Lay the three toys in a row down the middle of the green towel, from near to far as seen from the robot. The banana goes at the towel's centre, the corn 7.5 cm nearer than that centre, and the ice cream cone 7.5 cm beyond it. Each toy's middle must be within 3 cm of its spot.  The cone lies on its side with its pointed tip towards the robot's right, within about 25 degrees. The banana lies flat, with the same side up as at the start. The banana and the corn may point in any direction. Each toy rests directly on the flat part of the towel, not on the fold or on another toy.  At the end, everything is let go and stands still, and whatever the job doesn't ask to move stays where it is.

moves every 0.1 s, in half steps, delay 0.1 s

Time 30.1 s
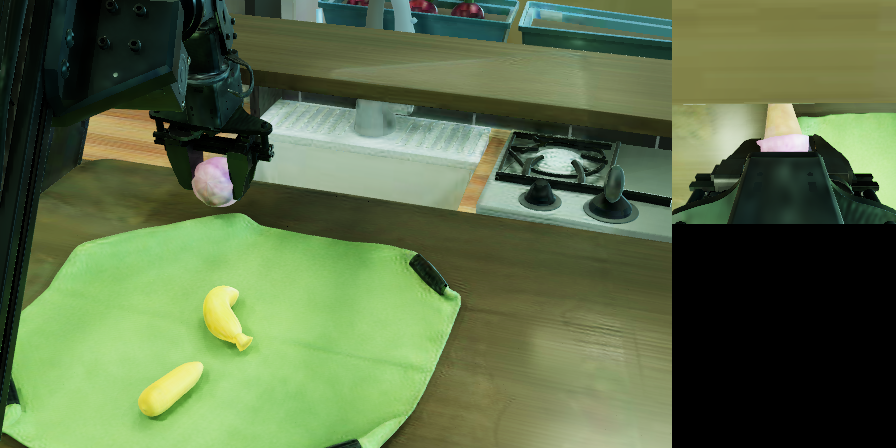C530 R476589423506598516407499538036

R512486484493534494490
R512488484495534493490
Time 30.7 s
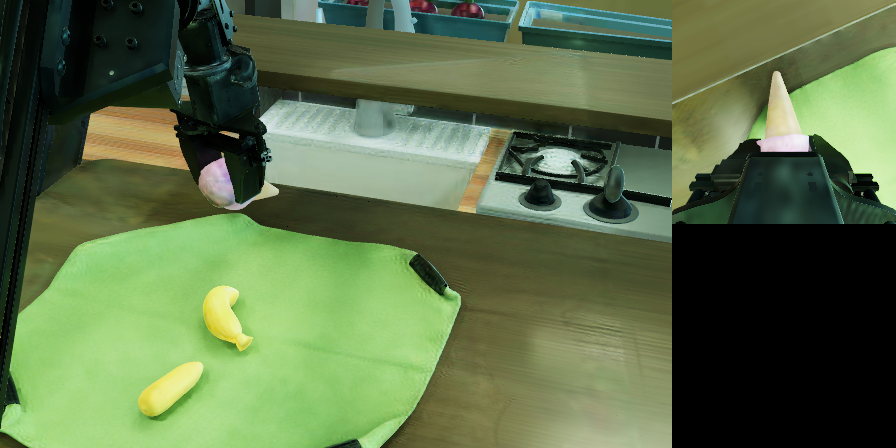C530 R479588419515599507430506571036

R513494478494534490490
R515494479494534488490
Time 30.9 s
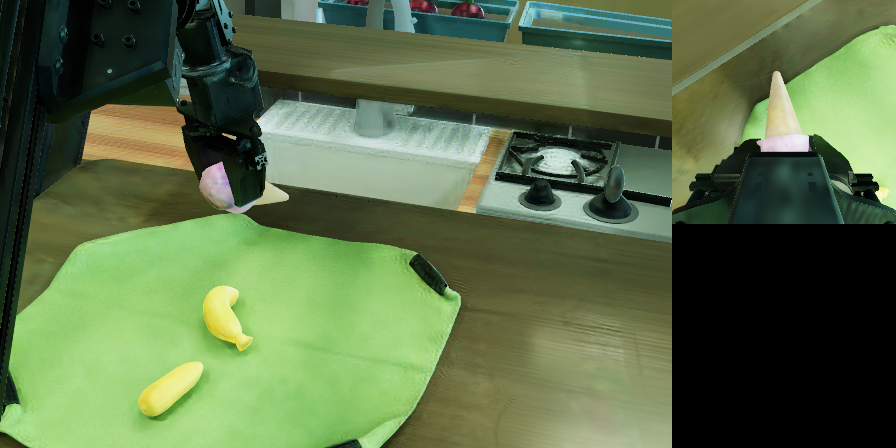C530 R479588417518598503440509579036

R515494481496536489490
R513494480496534489490
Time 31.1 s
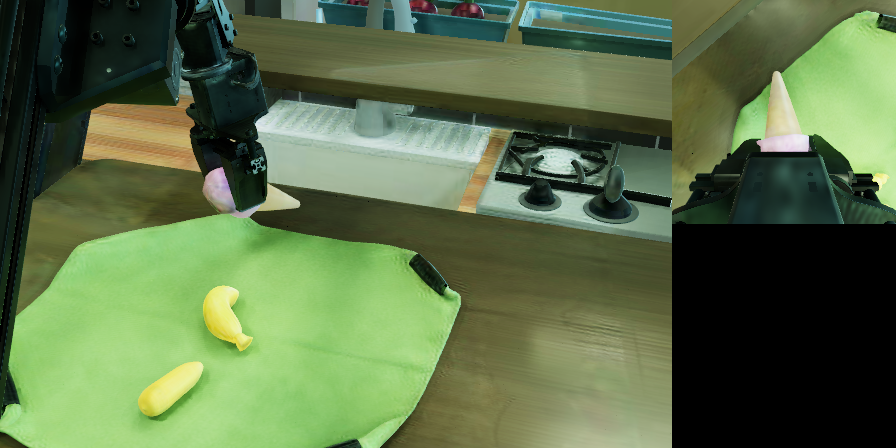C530 R481588415522598499451512587036

R513496480497534487490
R513498480497534485490
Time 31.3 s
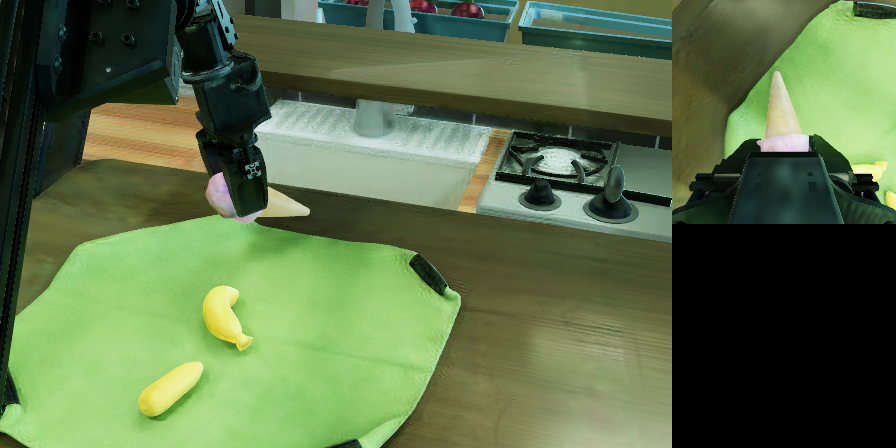C530 R482588413525597495463514592036

R513498480497534485490
R513500480499534485490
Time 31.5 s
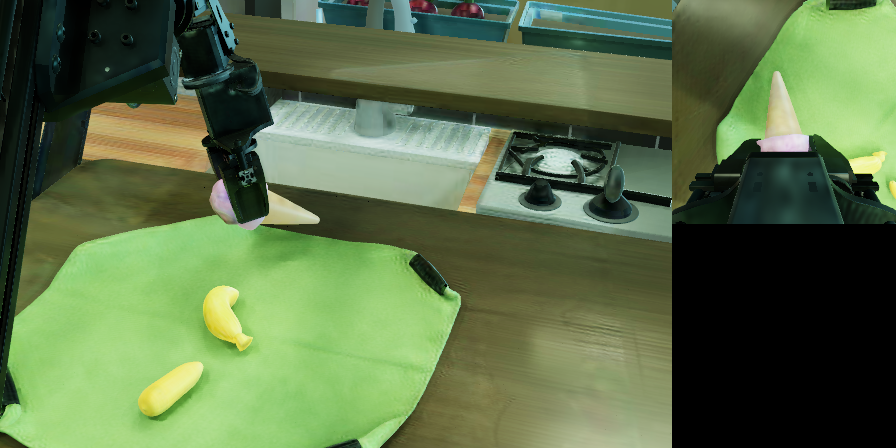C530 R482589412528596491476516596036

R512504482505534489490
R510504482508534492490
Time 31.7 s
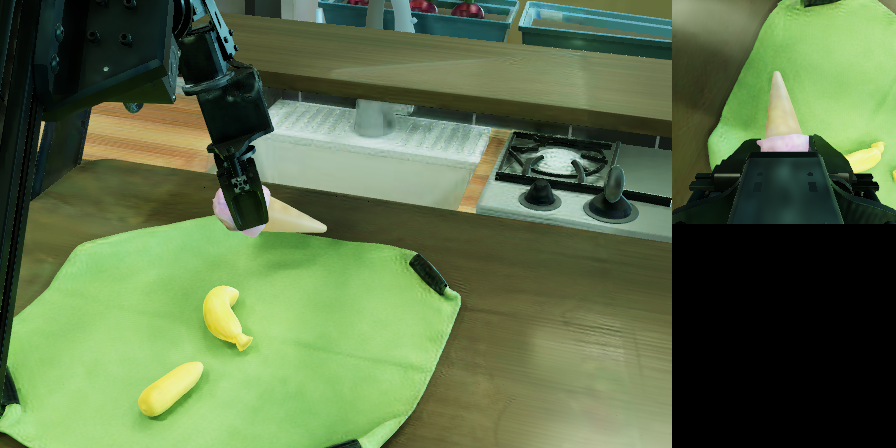C530 R483590409530595487490517598036

R511504486510532494490
R512506490510532492490
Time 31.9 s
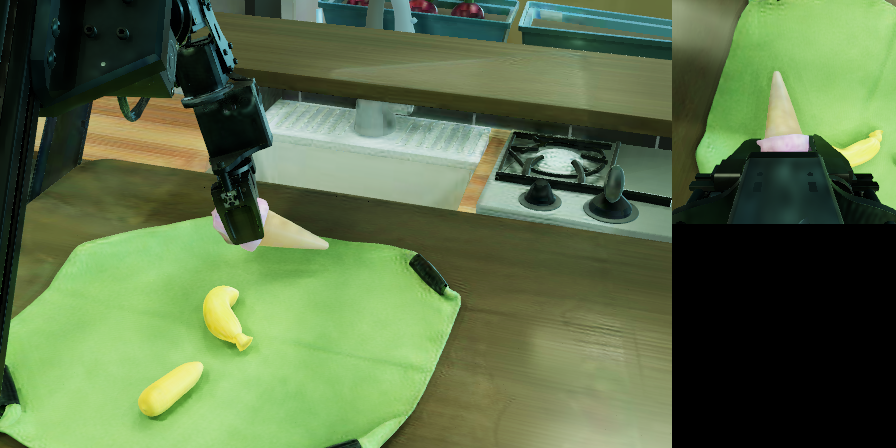C530 R483591408530594487502513599036

R512508492510534492490
R510512492510534492490
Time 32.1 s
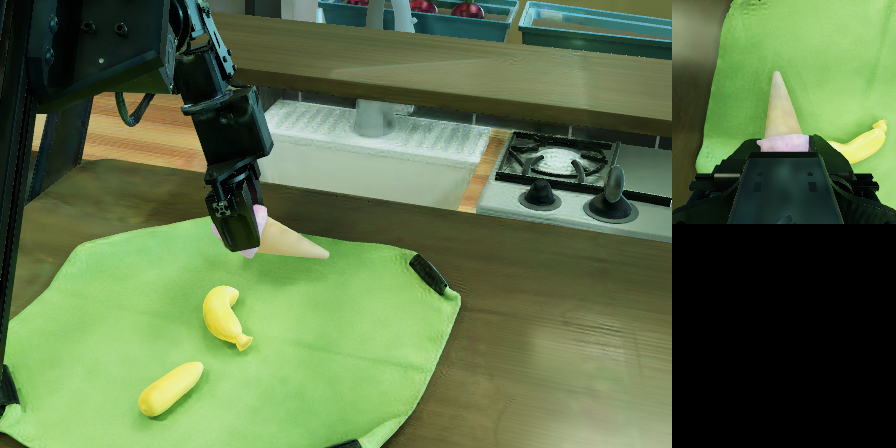C530 R483592407530594486514510598036

R509504496505518495490
R509502498505516495490
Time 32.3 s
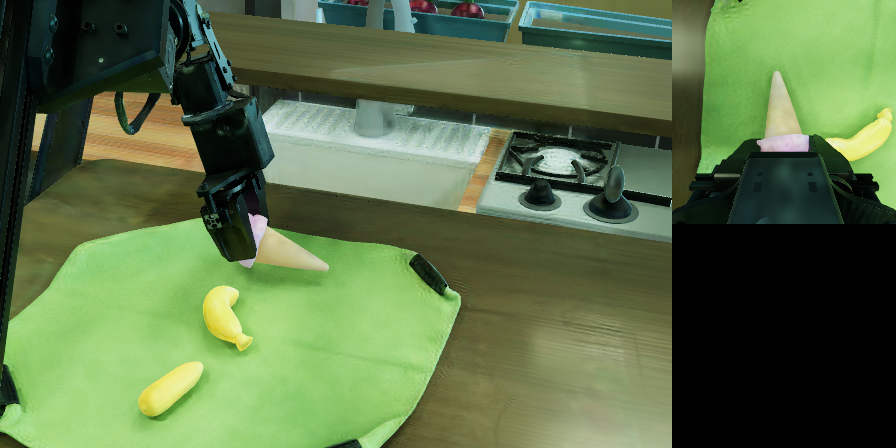C530 R483594407530594486522507597036

R509506498508524494490
R508506500507520495490
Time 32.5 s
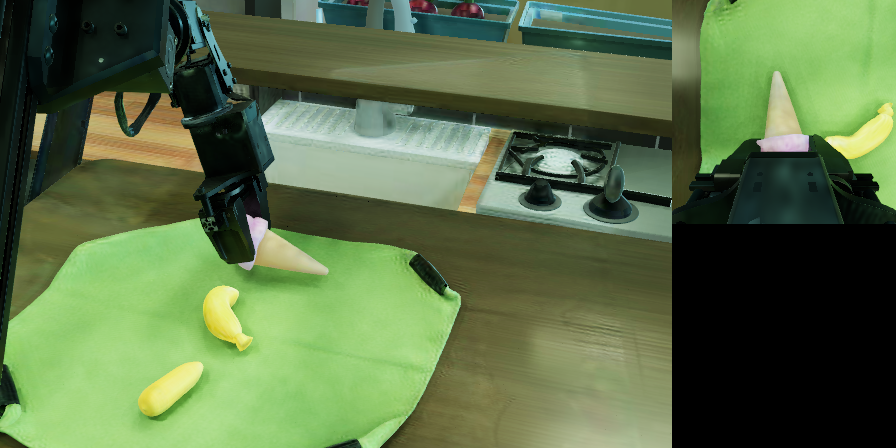C530 R483594407530594486531504595036

R507508497503512497490
R509512498501508496490
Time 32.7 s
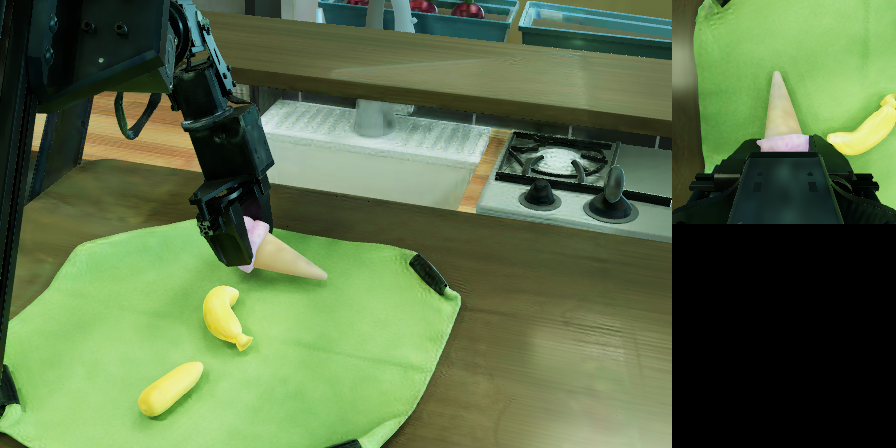C530 R483595407530594487535502594036

R507510497
R507506497
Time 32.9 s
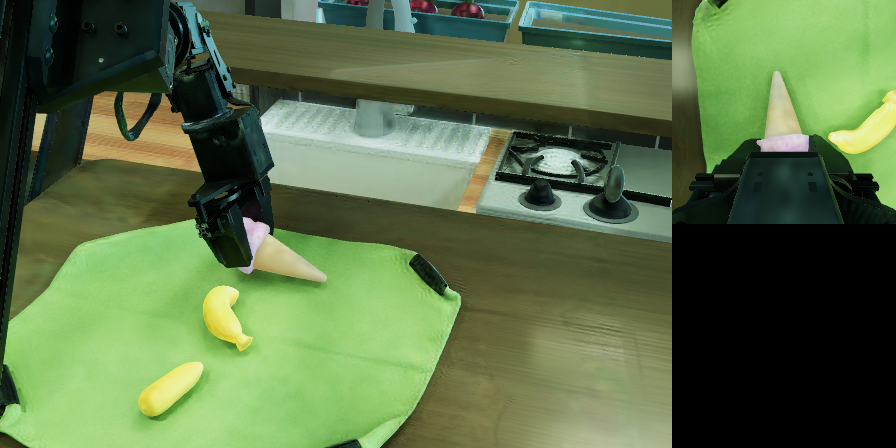C530 R483595407530594487536501593036

R507504497
R509504498
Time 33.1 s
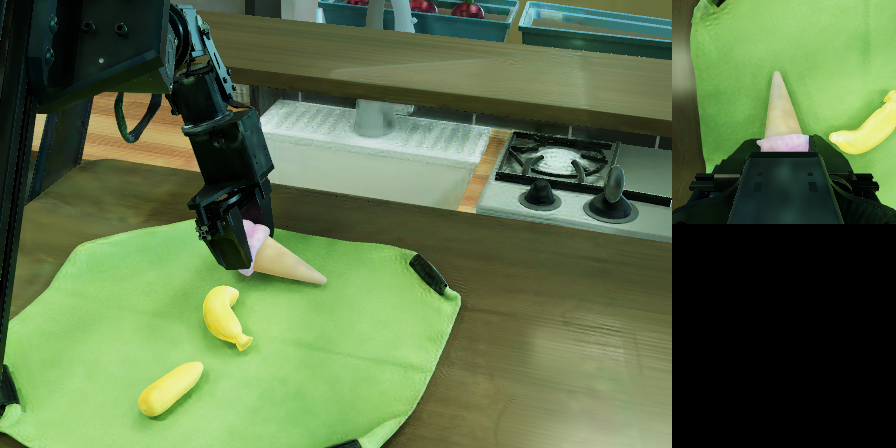C530 R483595407530594487536501593036

R509502498
R507502497
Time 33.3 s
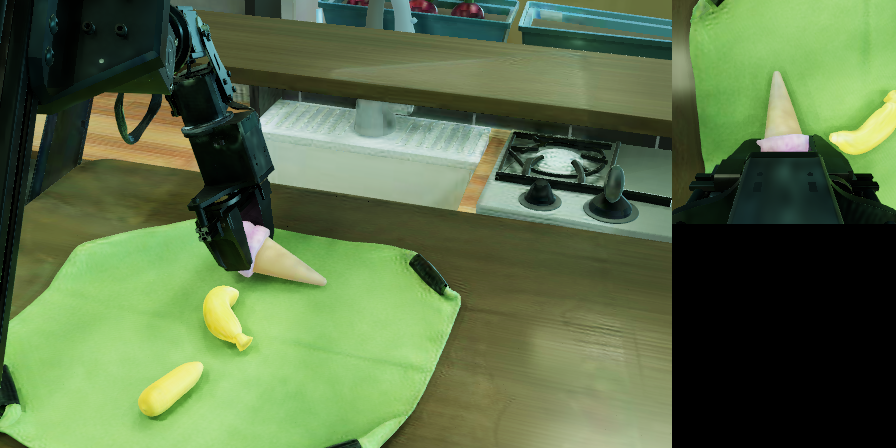C530 R483596407531594487536501593036

R505500497
hold
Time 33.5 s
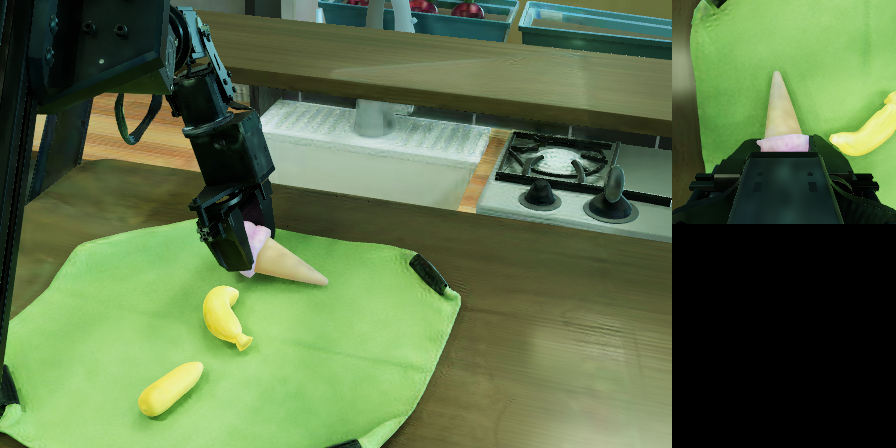C530 R483596407531594487536501593036

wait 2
R500500500500500500520
R500500500500500500520
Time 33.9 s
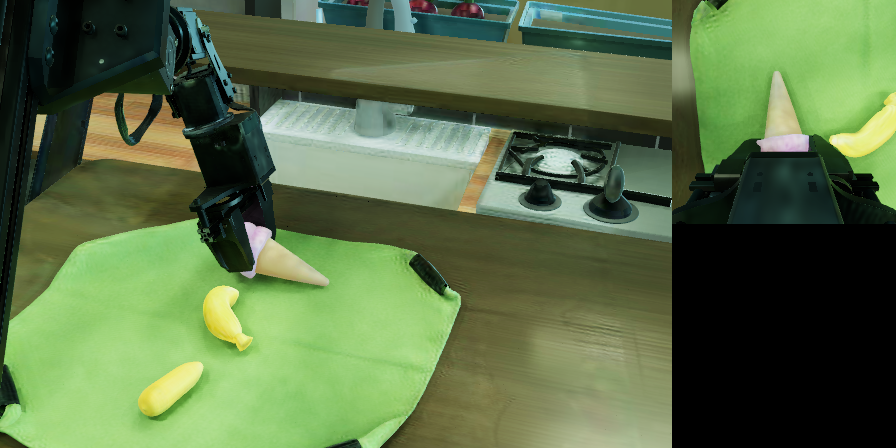C530 R483596407531594487536501593038

R500500500500500500517
hold
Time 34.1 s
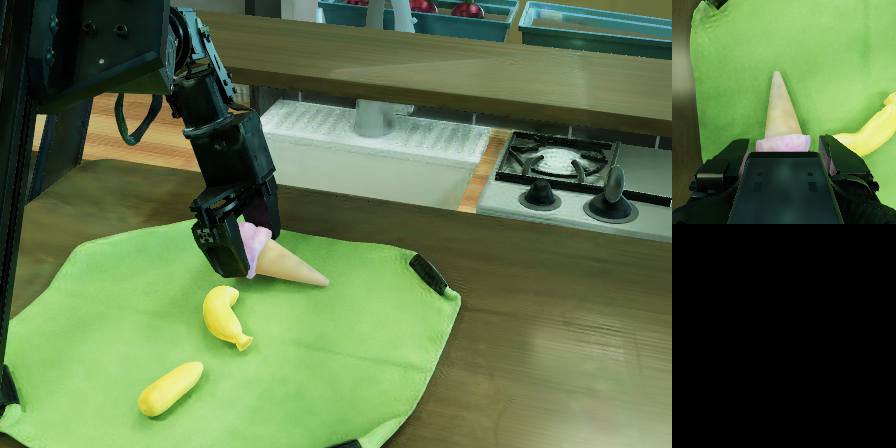C530 R483596407531594487536501593055

R493472505
R484446509
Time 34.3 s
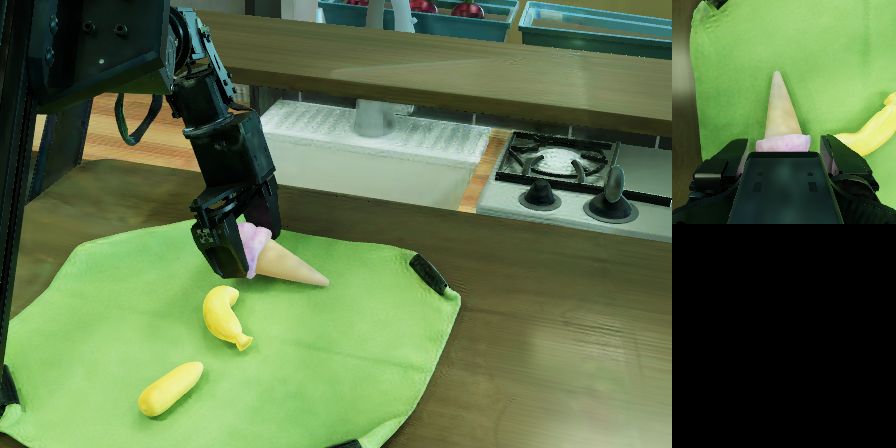C530 R483595407531594486537502593055

R473420510
R467408509
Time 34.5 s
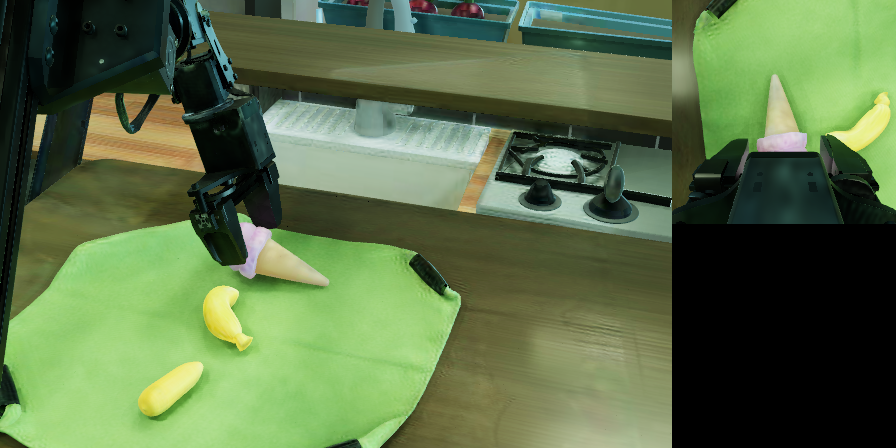C530 R483590407532593483539503592055

R467416501
R467428493506496501500
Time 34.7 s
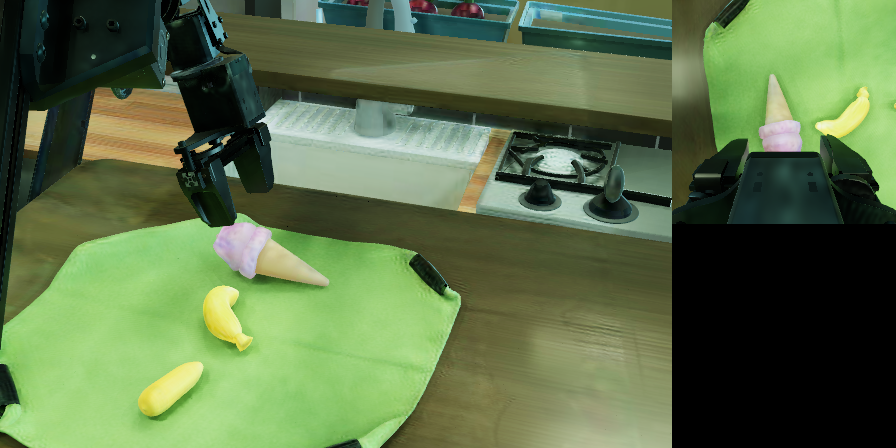C530 R480582407532593484540502592055

R479456493
R490476498
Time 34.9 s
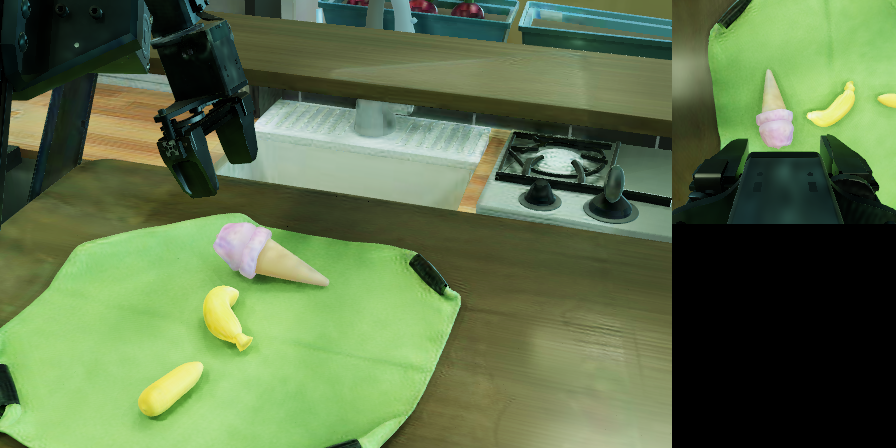C530 R478577407532594486539500592055

R494488499
R496492499
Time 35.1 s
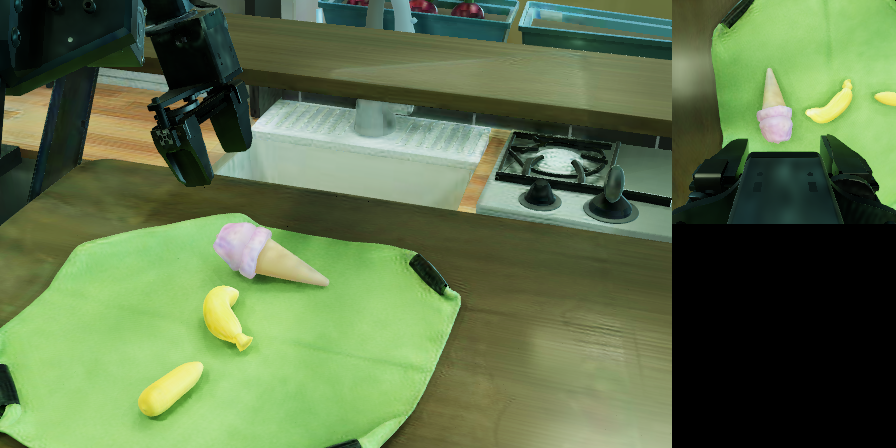C530 R478577407532594486539500592055

R496492501
R496492501
R496494499
R496496499
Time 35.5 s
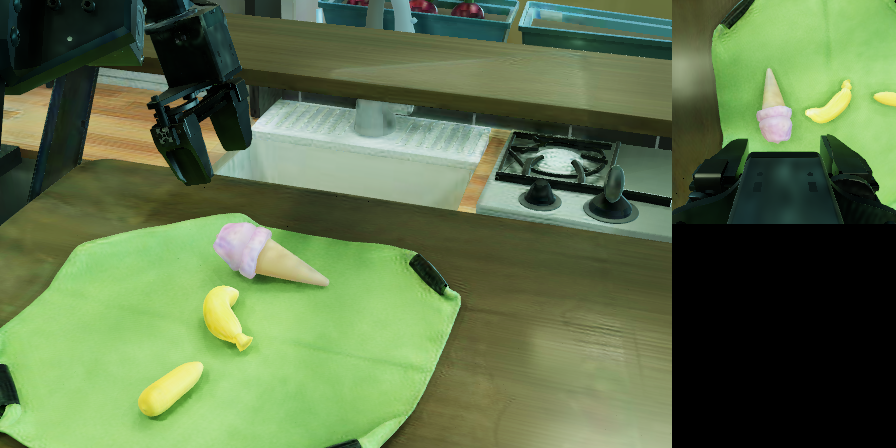C530 R478576407532594486539500592055

hold
hold
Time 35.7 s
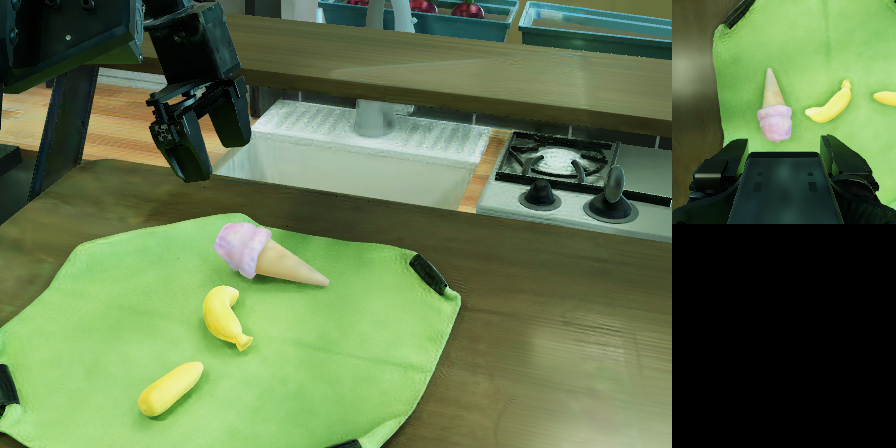C530 R478576407532594487539500592055

hold
hold
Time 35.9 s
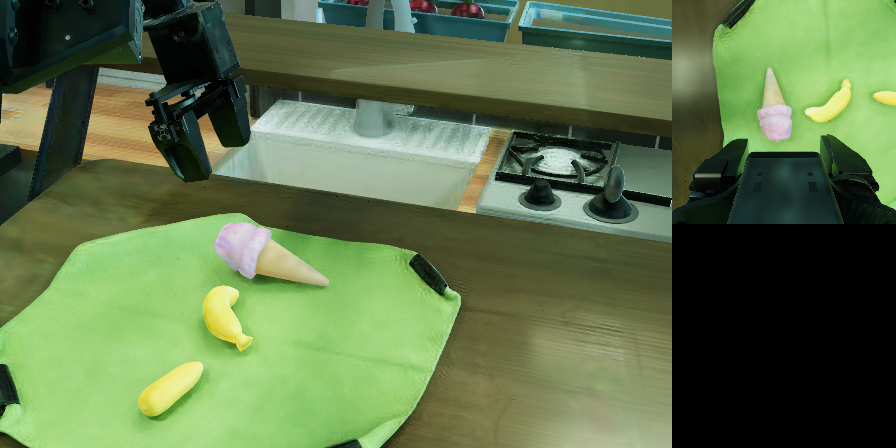C530 R478576407532594487539500592055

hold
hold
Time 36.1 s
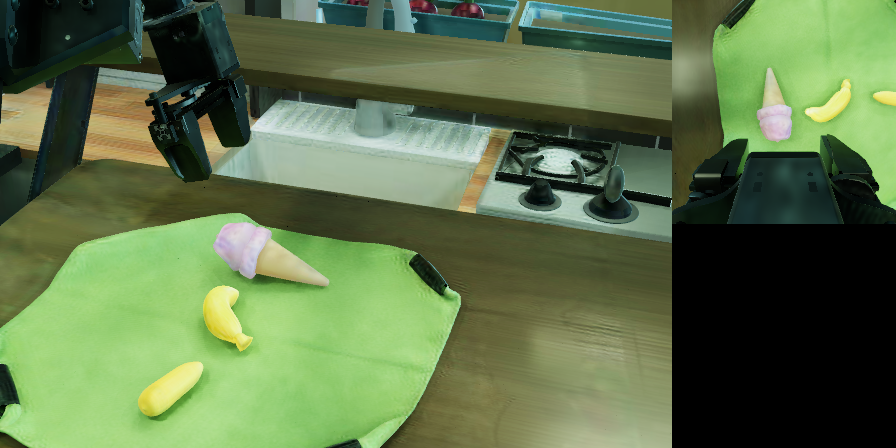C530 R478576407532594487539500592055

hold
hold
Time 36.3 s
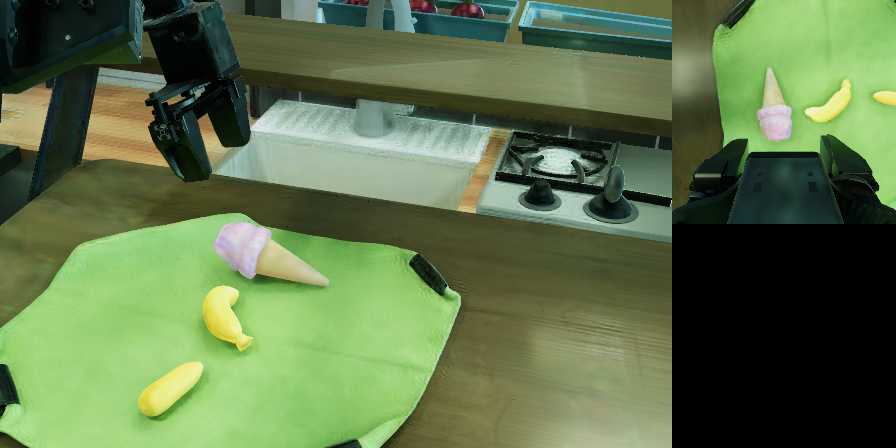C530 R478576407532594487539500592055

hold
hold
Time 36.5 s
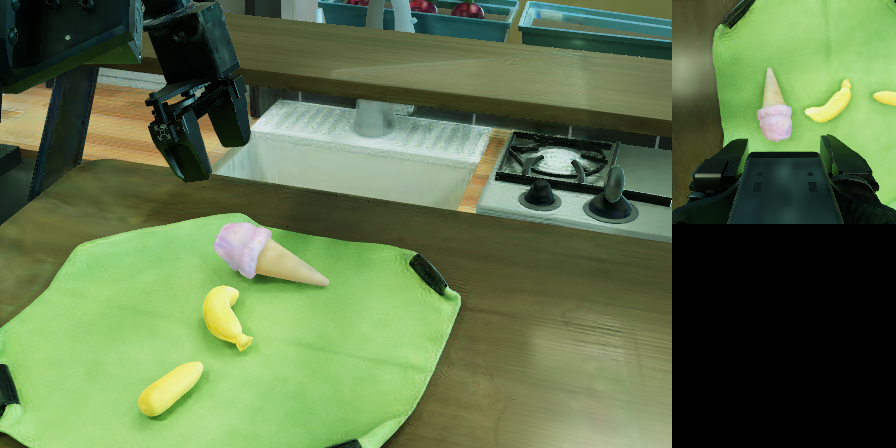C530 R478576407532594487539500592055

hold
hold
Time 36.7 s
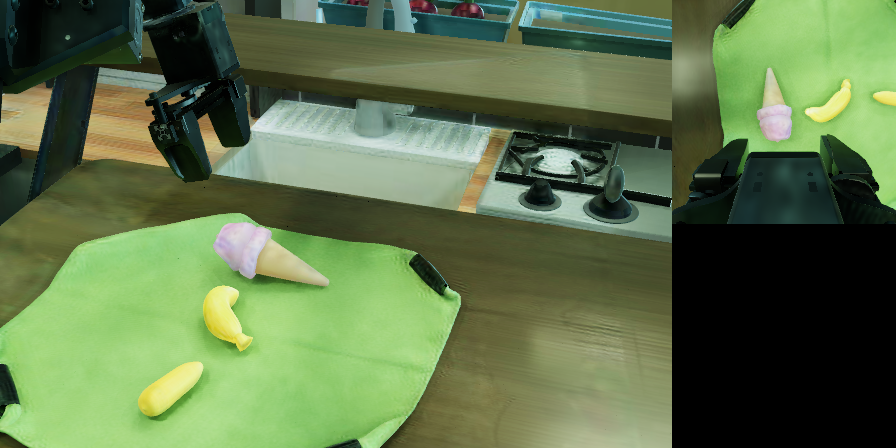C530 R478576407532594487539500592055

hold
hold
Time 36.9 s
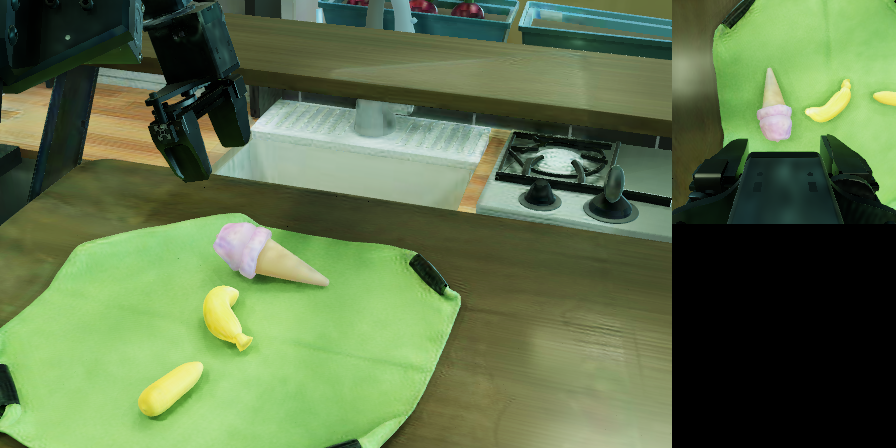C530 R478576407532594487539500592055

done
